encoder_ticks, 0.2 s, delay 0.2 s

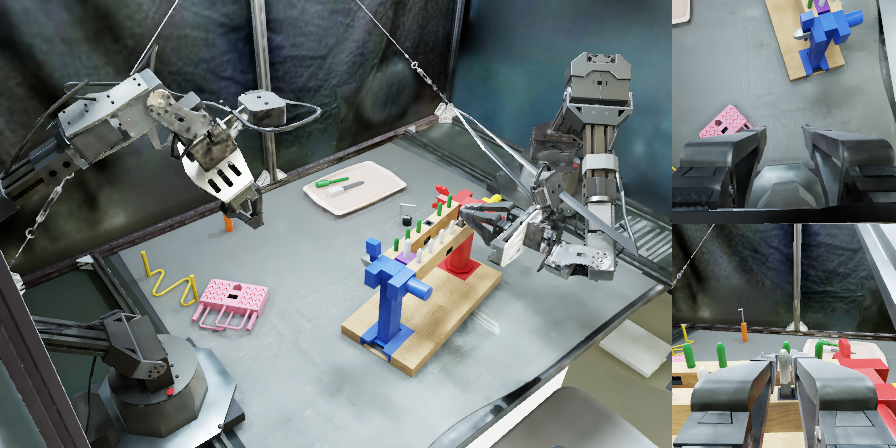R joints 40 36 -7 -74 117 125, -103 -58 205, 98 18 1, 18 -98 -1, 7. L joints -6 -50 28 1 85 -1, -11 295 304, -3 -46 -89, -100 9 -1, 29. Camera -573 586 755, 63 -49 -60, -62 -79 0
2507,2462,1966,1201,3374,3471,7,1982,1475,2365,2055,3017,2037,29

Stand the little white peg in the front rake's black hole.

2506,2471,1974,1210,3369,3484,0,1982,1475,2365,2055,3017,2037,29
